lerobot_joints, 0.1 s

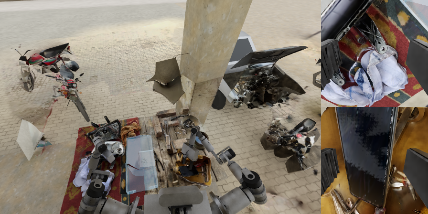R joints 151 -81 -101 -60 72 129 -59, 283 -159 97, -58 21 -79, 78 43 -46, 72. L joints 46 74 -94 -113 -51 147 -9, 345 450 159, 0 0 -100, -67 -74 0, 72. Camera -122 73 1206, 70 -4 -72, -7 -100 -1
{"right_j1.pos": 150.8, "right_j2.pos": -81.1, "right_j3.pos": -101.3, "right_j4.pos": -60.0, "right_j5.pos": 71.7, "right_j6.pos": 129.0, "right_j7.pos": -59.0, "right_grip.pos": 100, "left_j1.pos": 45.7, "left_j2.pos": 73.9, "left_j3.pos": -93.9, "left_j4.pos": -112.9, "left_j5.pos": -50.6, "left_j6.pos": 146.7, "left_j7.pos": -9.2, "left_grip.pos": 100}

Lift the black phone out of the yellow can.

{"right_j1.pos": 148.9, "right_j2.pos": -81.5, "right_j3.pos": -101.4, "right_j4.pos": -61.8, "right_j5.pos": 71.5, "right_j6.pos": 128.1, "right_j7.pos": -58.5, "right_grip.pos": 100, "left_j1.pos": 45.7, "left_j2.pos": 73.9, "left_j3.pos": -93.9, "left_j4.pos": -112.9, "left_j5.pos": -50.6, "left_j6.pos": 146.7, "left_j7.pos": -9.2, "left_grip.pos": 100}
